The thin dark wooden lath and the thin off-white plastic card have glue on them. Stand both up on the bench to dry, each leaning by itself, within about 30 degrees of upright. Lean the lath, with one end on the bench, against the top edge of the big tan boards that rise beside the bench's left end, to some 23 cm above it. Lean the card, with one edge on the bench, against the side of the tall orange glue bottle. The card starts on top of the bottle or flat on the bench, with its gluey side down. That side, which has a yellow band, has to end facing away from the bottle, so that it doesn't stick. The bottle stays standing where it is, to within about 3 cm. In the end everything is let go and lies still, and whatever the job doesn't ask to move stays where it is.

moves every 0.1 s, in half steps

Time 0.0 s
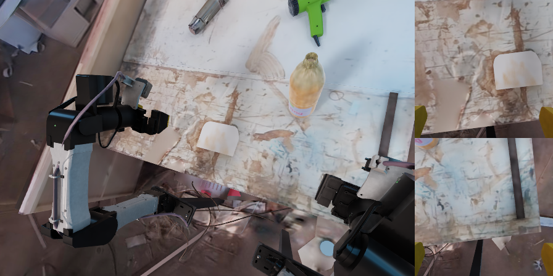C566 R538637256519590540591500458094 L414637314521589540591497458094

R515524507494498501464
R531550517489496504464
R543570523485496505483
R533552515489496504500
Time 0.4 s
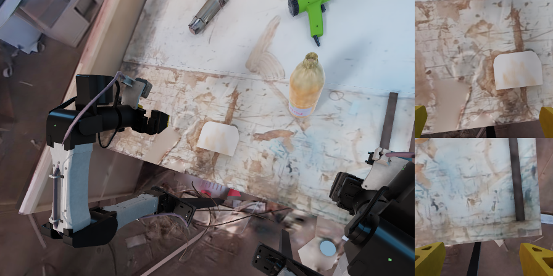C566 R542645259516592535591500459059 L414637314521589540591497458094

R533548513490496504500
R537550516490496502500
R546568520487494504500
R532552511489496504500
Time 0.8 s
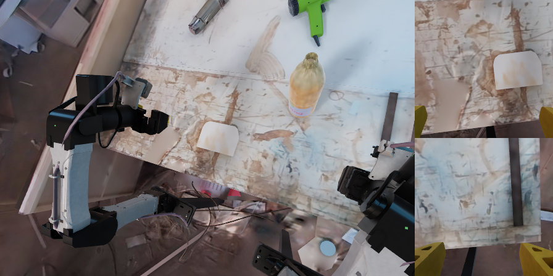C566 R547654262512595530592500461059 L414637314521589540591497458094

R534550510488496502500
R539550516488496502500
R548566520484496503500
R537550512488496502500
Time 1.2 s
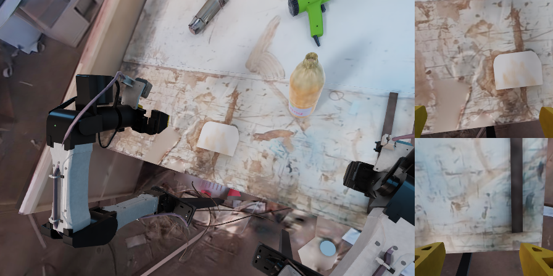C566 R552664265508597523593501463059 L414637314521589540591497458094

R539542514490496500500
R545544516492496499500
R557560525488496502500
R546536520492498499500
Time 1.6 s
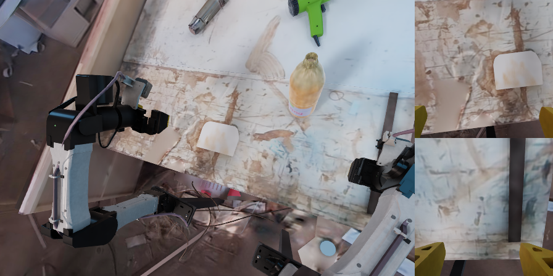C566 R557675267503599515594502465059 L414637314521589540591497458094

R549528524495496497500
R556526529495496495500
R562538532493496495500
R550534522493496497500
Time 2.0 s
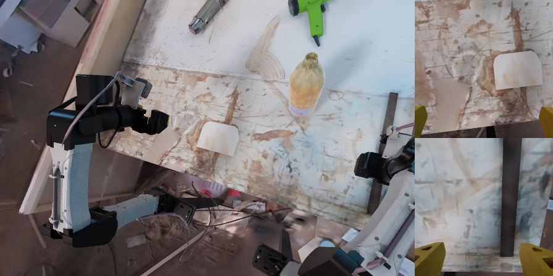C566 R562683271501600509594502467059 L414637314521589540591497458094

R544526519495496497500
R544514519497498494500
R542516519497498494500
R537516514495498497500
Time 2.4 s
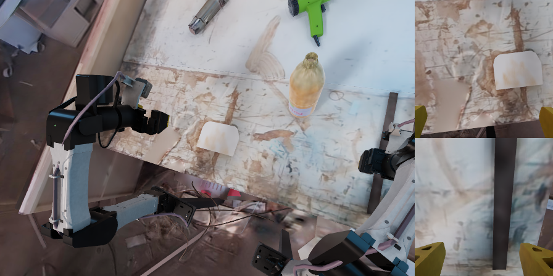C566 R566688273500600506595502469059 L414637314521589540591497458094

R532512511
R530508509
R528504507499500496500
R530504509
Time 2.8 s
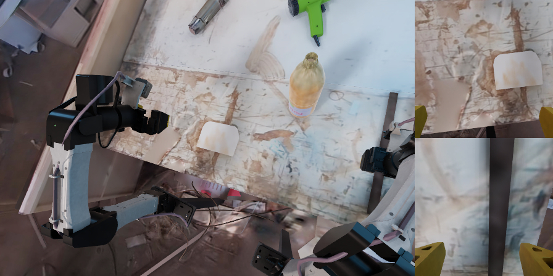C566 R568691274499600504595502469059 L414637314521589540591497458094

R530506509499500496500
R528506507498500498500
R523502506
R521496504
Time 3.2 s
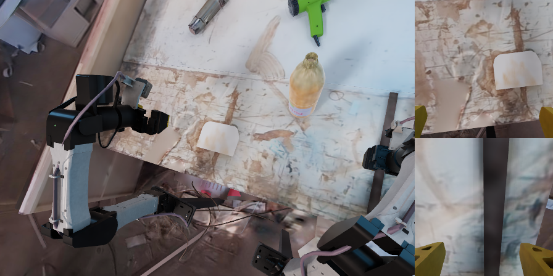C566 R570693275499600502595502470059 L414637314521589540591497458094

R517494503
R517492503
R517492503
R516492501
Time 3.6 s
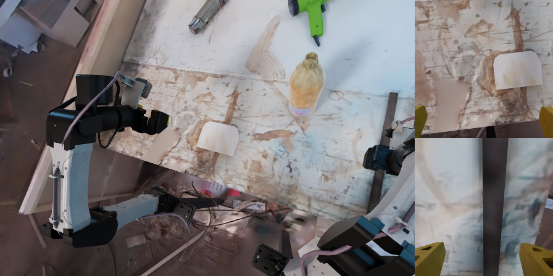C566 R571692275499600502595501470059 L414637314521589540591497458094

R514496502
R508500501
hold
hold
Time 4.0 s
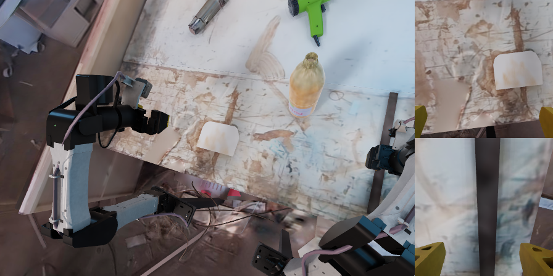C566 R572692275500600502595501470059 L414637314521589540591497458094

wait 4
R500522500
R502540500
R497556494
R487552484493500505500
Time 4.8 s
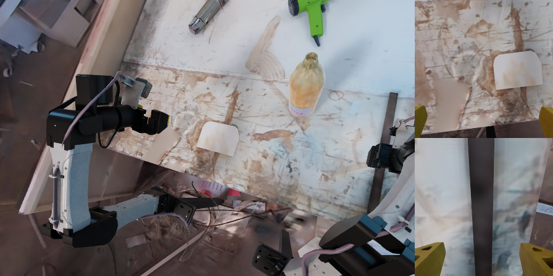C566 R574695277503600505595499470059 L414637314521589540591497458094

R487550484493500505500
R492542487495502505500
R490542488497502505500
R489542486495502505500
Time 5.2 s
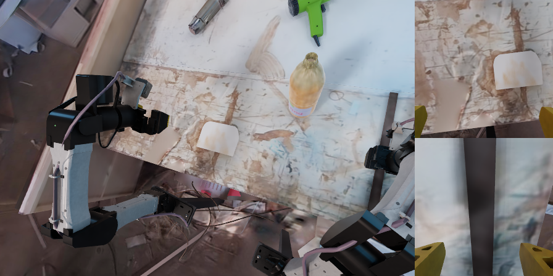C566 R574700277502600504595499469059 L414637314521589540591497458094

R487538486495500505500
R490536488495500505500
R490536488497502505500
R490536488497502505500
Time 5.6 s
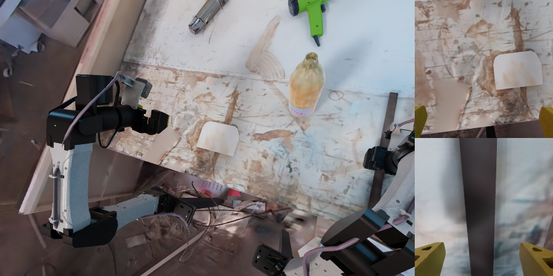C566 R574703277503600504595499469059 L414637314521589540591497458094

R487530486495502505500
R487524486495500505500
R487520486495500505500
R488520488497500505500
R488518488
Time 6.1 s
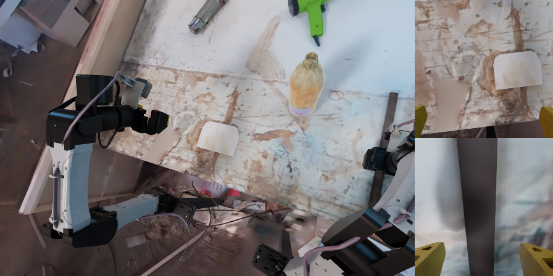C566 R574704276502600504595499469059 L414637314521589540591497458094

R487520486497500505500
R490512490
R495506497
hold
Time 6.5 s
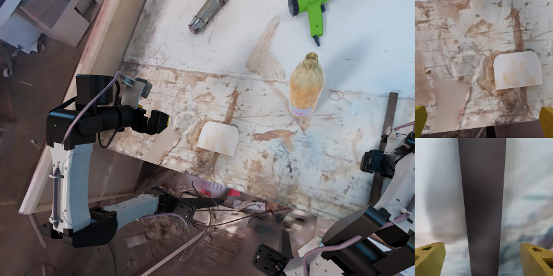C566 R573706275500600502595500469059 L414637314521589540591497458094

hold
R498498500500500500460
R500498500500500500460
R500498500500500500463
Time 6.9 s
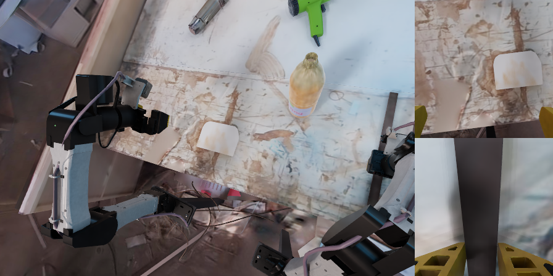C566 R573707275500600502595500469023 L414637314521589540591497458094

R500498500500500500477
R500498500500500500478
R500498500500500500478
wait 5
R496468499 L510506498500494500464
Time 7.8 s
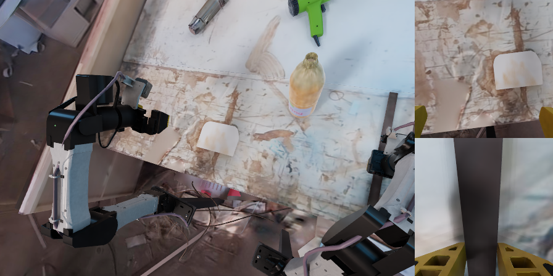C566 R572707274500600502595500469023 L414637314521589540591497459085

R493438495 L518512497500488500464
R494416499 L524516496500484500483
R478418492511494492490 L524514496500480500500
R465424484518488489490 L522510496502478502500
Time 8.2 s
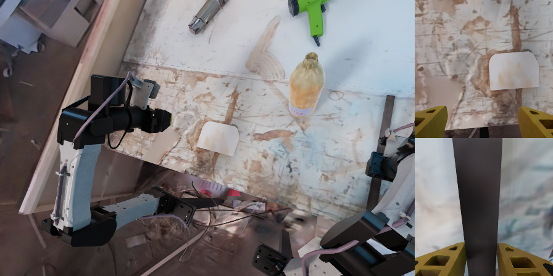C566 R569701271497600499595502470023 L419641313519590539593496464058

R444432469521484490490 L522508496504476501500
R435450465519482495490 L520510497504476501500
R428466462518480499490 L520510497504474499500
R426474460518478499490 L518508497504474499500
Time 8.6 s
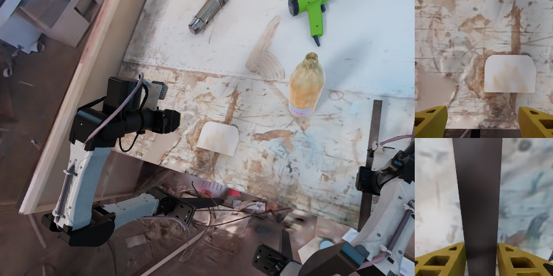C566 R559696262500600505597501477023 L423644313515591540596497472058

R447476477516484499490 L512504498504480499500
R448476479516484499490 L512504500504480501500
R439482478518482499490 L516508501504480501500
R423484467518480501490 L523514502502480502500
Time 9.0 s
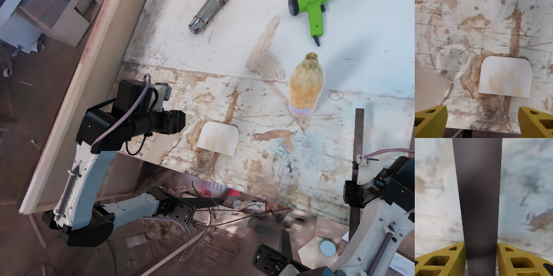C566 R550695255499600509599503485023 L426645312511590541598497480058

R444480483518484499490 L515512504502482502500
R442482492518482499490 L515514504502482502500
R430488496518480499490 L518514501502480502500
R409490491518478501490 L524518500502480502500
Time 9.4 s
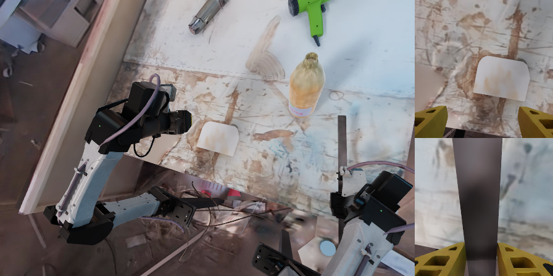C566 R540694250498599514600503492023 L430647311508591541599497487058

R433486501518482501490 L517516503502482502500
R433486512518484501490 L516514501502482502500
R424490517519484503490 L520512501503480504500
R404490519519482503490 L526516498503480504500
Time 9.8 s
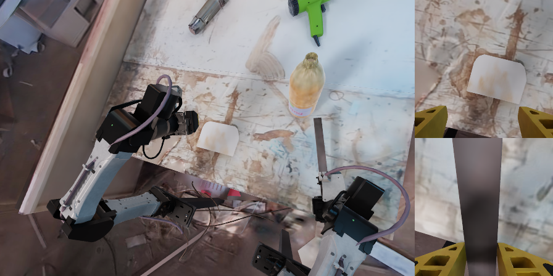C566 R529694249497598519600502503023 L434650310505591541600497495058

R430488518517490503490 L516512501502482502500
R431488524515492505490 L516508499504482501500
R426490529515492505490 L520508497504480501500
R408488532515490505490 L527514493503480504500
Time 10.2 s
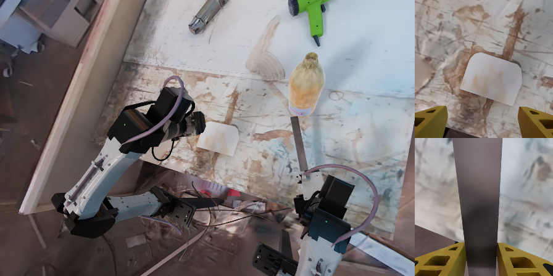C566 R518693252495597524599502512023 L438652309501591541600498502058

R433488524513496506490 L518510497502482502500
R435488525511498506490 L516506497504482501500
R428490531511496506490 L519502495504480501500
R415488535513492506490 L527506491505480503500
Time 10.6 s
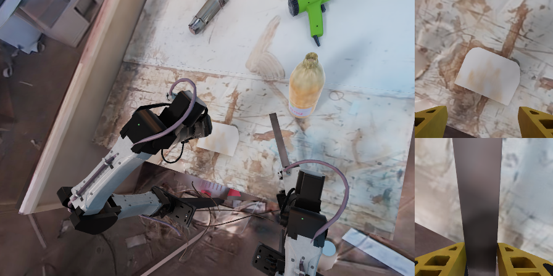C566 R506692257492596528598503519023 L441656307497592539600500510058

R439490525511498504490 L522502498506484501500
R441488524511500502490 L522494500508482499500
R434488528511500502490 L526490498508480497500
R421486534511496502490 L534496494508480499500
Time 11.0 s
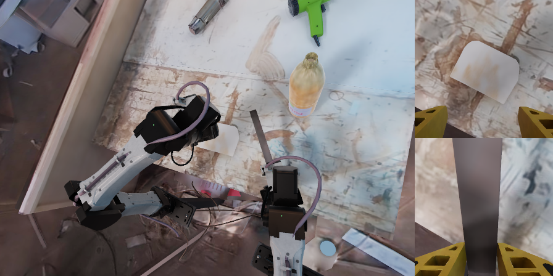C566 R495691261489594532597503525023 L445659305492592538598501517058

R446490526509500503490 L526492500508484499500
R446488530509500503490 L524492500508482499500
R437484537511498502490 L528490499510482496500
R424480540511494502490 L534496498510482496500
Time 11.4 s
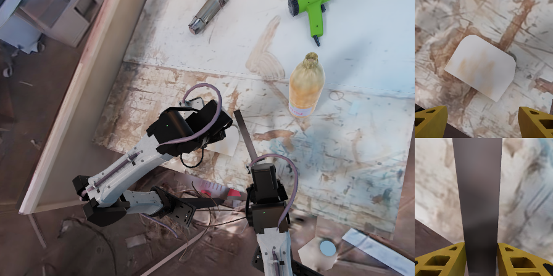C566 R485693264487594533595503530023 L449660303489592537597501525058

R440476539513498502490 L526494500508484497500
R450472537515500504490 L523492502508486499500
R453472533514500502490 L521488503508486499500
R453472531513498502490 L523490502508488499500
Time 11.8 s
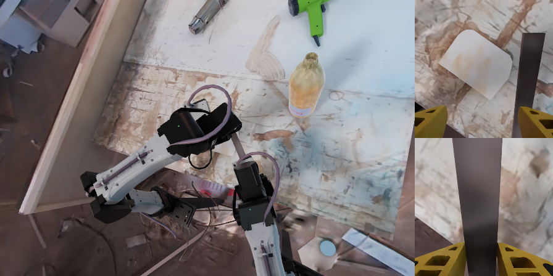C566 R477692266486593535594502534023 L452662302487592536595502531058

R456472528513498504490 L519490503508490499500
R464472527513500504490 L517490503508492499500
R468474526511500504490 L515488505508494497500
R470474526511500502490 L515488505508496499500
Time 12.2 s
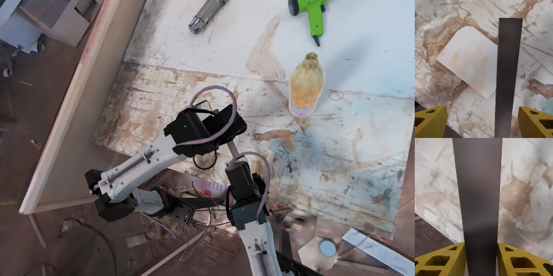C566 R473692267485592536593502536023 L453663301485592536594501535058

R470474526511500502490 L515488505508496499500
R470474526511500504490 L515488504508496499500
R470474526511500504490 L513488504508496499500
R475474523511500504490 L511486506506498499500
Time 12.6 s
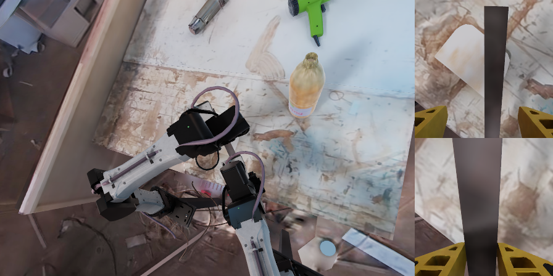C566 R470692268484592537593501537023 L454663301485592536593501537058

R479474522511500502490 L509486507506498499500
R483474521511502502490 L509486507506500499500
R483474521511502502490 L507486507506500499500
R485474521509502505490 L507486507506500499500
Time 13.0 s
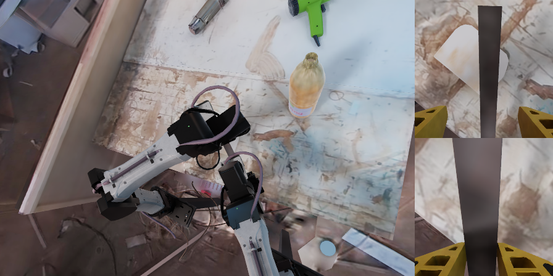C566 R470691268485591537593501537023 L455663301485592536593500538058

R485474521509502505490 L507488505506500499500
R489480516507500503490 L505494503
R493490507
R496496503
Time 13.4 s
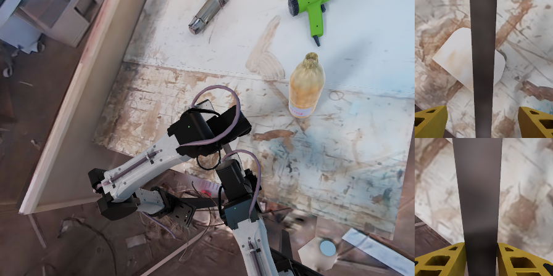C566 R468689271483590540593501537023 L456662302485591538593499538058

hold
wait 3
L497518507
L494532513
L488544514
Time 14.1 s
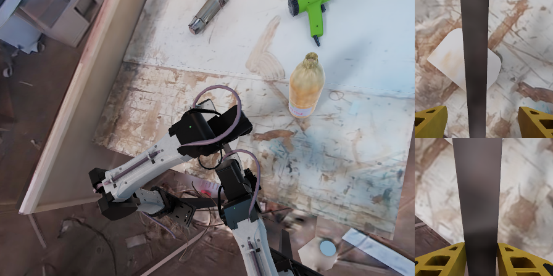C566 R468689271483590541593501537023 L457663303487591540593497537058

L481538507497502507500
L477532510497502505500
L480530512
L477530510
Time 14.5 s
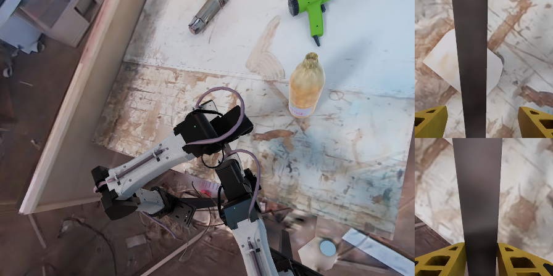C566 R468689271483590541593501537023 L457668304486591539593498537058

L479526508
L479524508
L479524508
L479524506
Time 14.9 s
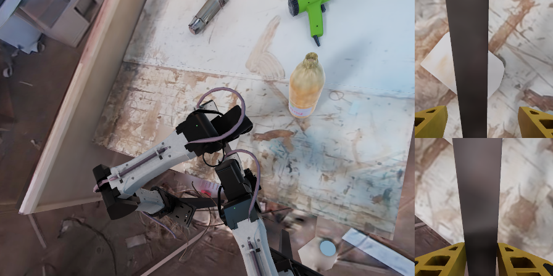C566 R468689271483590541593501537023 L456671305486591539593499537058

L480518503
L480512503
L482508503
L484508501
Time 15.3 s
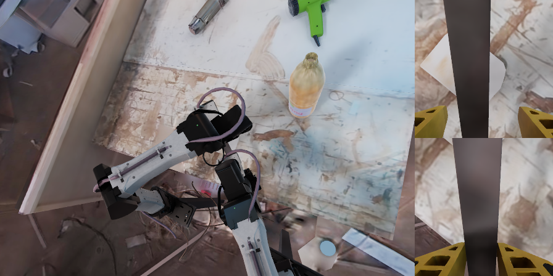C566 R468689271483590541593501537023 L456672306485591539593499537058

L484508501
L484508499
L486504500
L494498499
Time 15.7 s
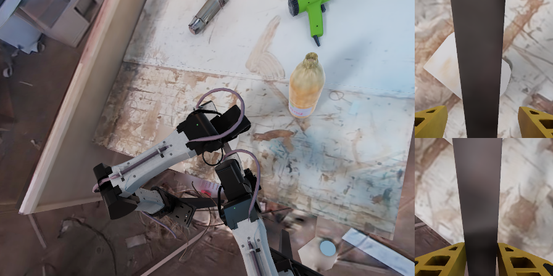C566 R468689271483590541593501537023 L454673306484591538593501537058

L498494498
L500496498
hold
hold
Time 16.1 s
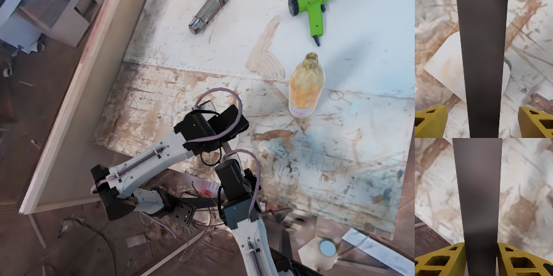C566 R468689271483590541593501537023 L453673306485591539593500536058

hold
hold
L502502498500500500460
L500500500500500500460
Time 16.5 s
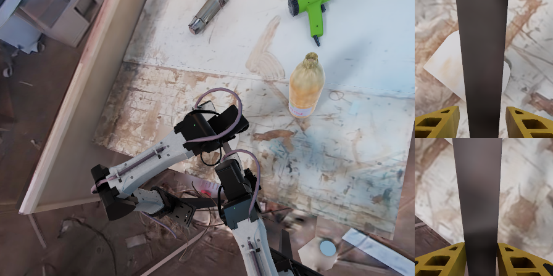C566 R468689271483590541593501537023 L454673306485591539593500536030

L500500500500500500462
L500500498500500500478
L500500498500500500478
L500500500500500500479
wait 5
R502500500500502500526
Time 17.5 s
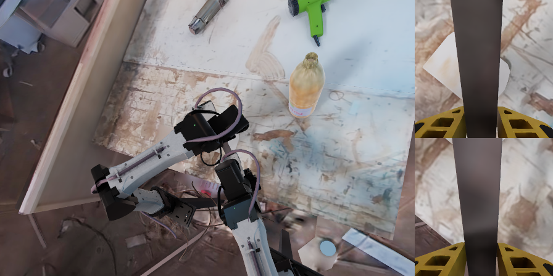C566 R468689271483590540593501537025 L454673306485591539593499537022

R502500500500502500526
R502500500500502500521
hold
hold
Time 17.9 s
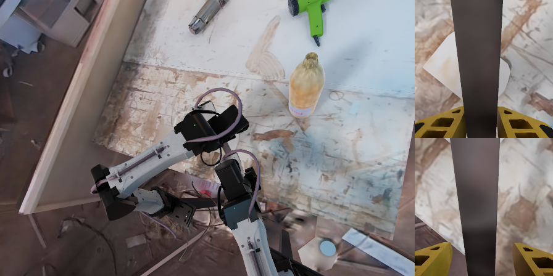C566 R468689271484590541593501536047 L454673306485591538593500537022

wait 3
R504474489
R510446476
R510420474507500503500
R497426505513506506500 L473488507503496504490
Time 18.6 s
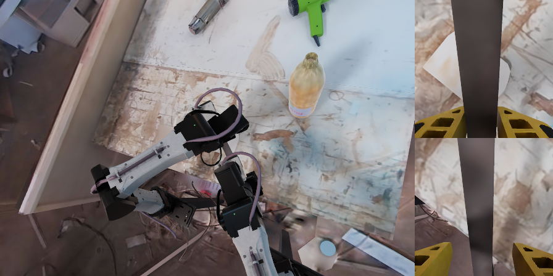C566 R470682267485591538593501536047 L453673306485591538593500537022

R486450527513512506500 L446478515505492507490
R481480534507514503500 L423468523508490509490
R486496525500512500500 L437474521508492509490
R481502534502516500500 L434474519508494513490
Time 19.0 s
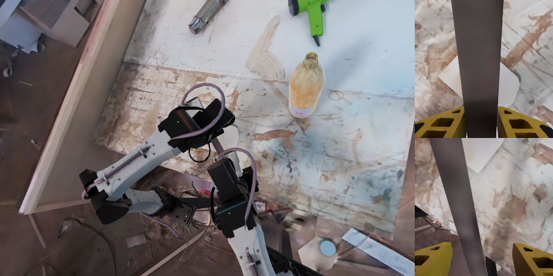C566 R467678271486590542595501530047 L445669309483590540591499541022

R473500545504518501500 L426474521509492515490
R467504554504522501500 L413468525511490516490
R477504543504518501500 L432472520511492514490
R479504542504520501500 L432470520509494517490
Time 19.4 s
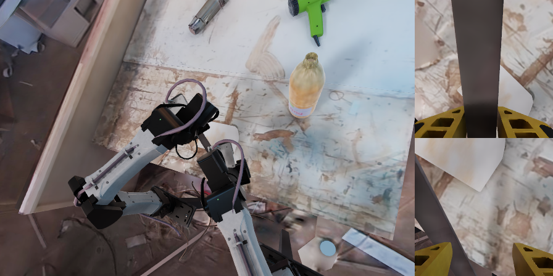C566 R463679278490589544598500522047 L434664312477588542589501546022

R478502546504522501500 L426472521509492517490
R469504558504522501500 L413466525509490519490
R479506542504518501500 L432472518509492517490
R482508546504520501500 L432472518509492517490
